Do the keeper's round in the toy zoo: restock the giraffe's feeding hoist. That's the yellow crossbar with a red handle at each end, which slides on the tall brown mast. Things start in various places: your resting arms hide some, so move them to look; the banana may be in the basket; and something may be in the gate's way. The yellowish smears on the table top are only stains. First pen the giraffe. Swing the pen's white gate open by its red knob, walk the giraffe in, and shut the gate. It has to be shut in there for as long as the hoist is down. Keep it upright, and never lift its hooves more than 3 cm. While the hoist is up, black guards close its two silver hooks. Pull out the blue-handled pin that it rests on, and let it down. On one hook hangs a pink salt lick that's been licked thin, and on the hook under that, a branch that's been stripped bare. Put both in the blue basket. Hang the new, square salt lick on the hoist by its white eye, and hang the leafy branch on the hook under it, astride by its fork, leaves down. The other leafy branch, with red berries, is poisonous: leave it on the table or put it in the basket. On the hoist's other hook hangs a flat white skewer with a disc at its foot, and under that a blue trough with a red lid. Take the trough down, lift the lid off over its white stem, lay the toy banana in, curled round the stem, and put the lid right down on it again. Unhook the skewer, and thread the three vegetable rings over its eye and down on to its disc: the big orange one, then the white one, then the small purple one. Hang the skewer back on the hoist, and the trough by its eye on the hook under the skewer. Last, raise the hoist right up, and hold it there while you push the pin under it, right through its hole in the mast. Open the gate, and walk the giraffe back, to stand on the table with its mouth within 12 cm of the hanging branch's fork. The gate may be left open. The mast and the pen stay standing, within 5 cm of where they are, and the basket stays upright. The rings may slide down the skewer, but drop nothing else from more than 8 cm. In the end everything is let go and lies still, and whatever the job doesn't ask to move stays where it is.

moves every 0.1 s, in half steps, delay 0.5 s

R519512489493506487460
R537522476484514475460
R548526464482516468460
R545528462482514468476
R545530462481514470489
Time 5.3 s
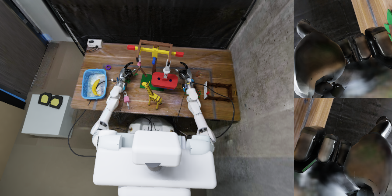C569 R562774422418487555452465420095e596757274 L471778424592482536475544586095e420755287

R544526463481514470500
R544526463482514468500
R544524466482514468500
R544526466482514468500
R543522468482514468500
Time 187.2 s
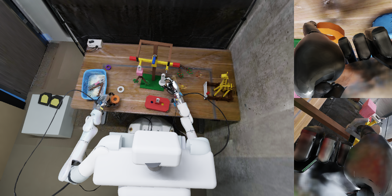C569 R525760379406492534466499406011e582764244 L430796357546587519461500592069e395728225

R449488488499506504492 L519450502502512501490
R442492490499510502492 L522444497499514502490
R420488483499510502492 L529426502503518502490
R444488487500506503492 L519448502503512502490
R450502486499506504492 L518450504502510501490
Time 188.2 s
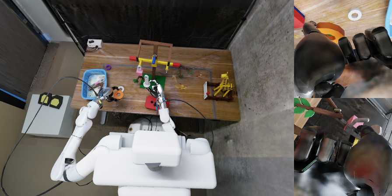C569 R499754374413491549451499413011e562765235 L442770356548587508483501599069e389721229

R483522492502504501492 L513468503502508501490
R475546486500508500492 L529446502500516500490
R473540489e496502512 L521454506504512501490e489494527
R473536489499504502492 L519452508503512502490
R482522494 L515466504502508501490
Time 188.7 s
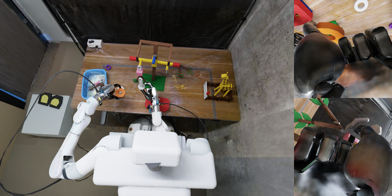C569 R489758371417491554446498416011e558764235 L446760356548587504492500600069e387720232

R484518495e501502511 L505476509e495498513
R491526493501502498492 L516470505502508501490
R489552489501506498492 L535450504500518500490
R487546490e498504519 L524460508503514502490e488486539
R485544490500504500492 L521458512503512502490
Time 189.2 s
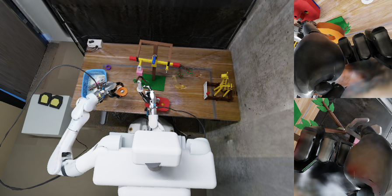C569 R486766368420491559441498419011e557765237 L451751356549587499501501600069e384718237

R491522495e500504523 L515474507502508501490e492490527
R490520497 L505480509
R494498501 L525480510502510501490
R496500502 L551468512500522500490
L557464514502524501490
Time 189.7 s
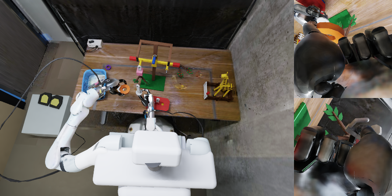C569 R484775366422491562438498422011e556765240 L457743356548588494511501599069e382715245

L533476516503514502490
L530490513502512501490
L533498513500512500490
L531502512500512503490e501484544
L525502510500510503490e502492537
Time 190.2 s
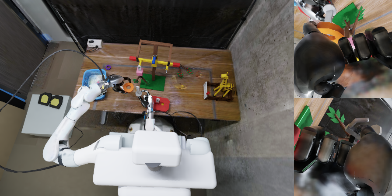C569 R483778365423491563437499422011e556766243 L465736357547588489523500597069e380710254

L523498510500508500490
L518496509501506498490
L514500508502506501490
L512500507
L512500507500506500490e502506520
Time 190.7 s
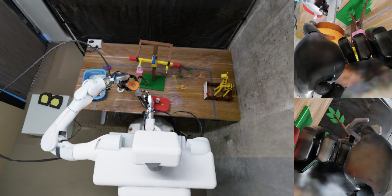C569 R483778365423491563437499422011e556766243 L473734360544588484533500594069e379703265

L512500507e504512521
L507496508
L502494507
hold
hold
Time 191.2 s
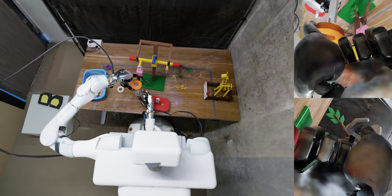C569 R483778365423491563437499422011e556766243 L478734361543588482538501592069e379700270

hold
L499508502504500501490
L497518500
L501526496503500500490
L501532496e507552495
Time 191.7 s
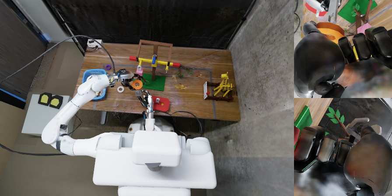C569 R483778365423491563437499422011e556766243 L479734362543588481540500592069e379702273

L502536494e510562497
L507530498
L504530501
L501532498e511544499
L498530499e514552495
L504520498
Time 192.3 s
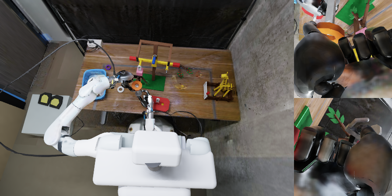C569 R483778365423491563437499422011e556766243 L478740362542589484539498592069e380707271

L503514500
L503514500
L501516498e510528500
L501518498e511530499
L503514500
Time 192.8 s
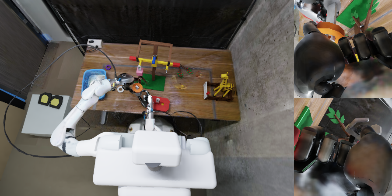C569 R483778365423491563437499422011e556766243 L478747362542589484539498592069e382717270

L502508501500502500520
L500502500500500500520
L500500500500500500517
hold
hold
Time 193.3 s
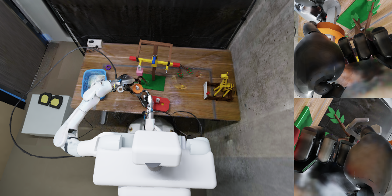C569 R483778365423491563437499422011e556766243 L479751362542589484539498592068e383721270

hold
hold
hold
hold
hold
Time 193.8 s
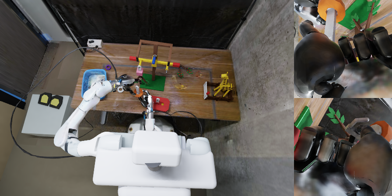C569 R483778365423491563437499422011e556766243 L479751362542589483540498592082e384722270

hold
L473502512
L446504524
L426504536500496500500
L452502526
L459518524500486500493
L453532524500478500493
L464528517498482499500
L469538517500476497500
L468552521500466497500
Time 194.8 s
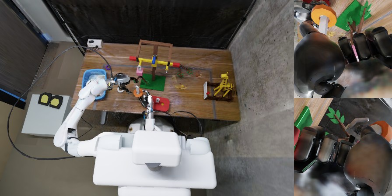C569 R483778365423491563437499422011e556766243 L470752366542589483540498592082e384722269

L479542507497474498500
L482540506497476498500
L474548517501468498500
L480540510498476499500
L486546505497476498500
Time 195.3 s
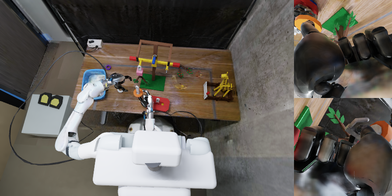C569 R483778365423491563437499422011e556766243 L460759372545589492522497597078e385726263

L476552517500468497500
L485544506498476496500
L486544505498476496500
L476552517500468497500
L485544509497476498500
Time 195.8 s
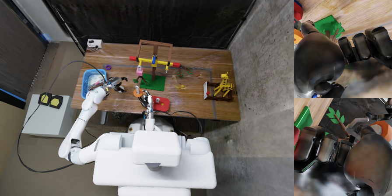C569 R483778365423491563437499422011e556766243 L454770376546589503499497600078e388732255

L489544507497476498500
L477546520501468498500
L486540512498478496500
L491538511498480496500
L480536520501474498500
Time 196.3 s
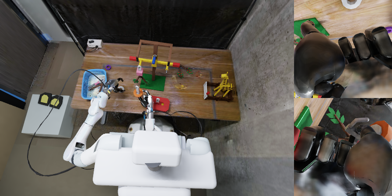C569 R483778365423491563437499422011e556766243 L448781380546588514474498596078e393738250

L483542515500474497500
L495526506498486499500
L494518508498488499500
L490518510501488498500
L490520510501488498500
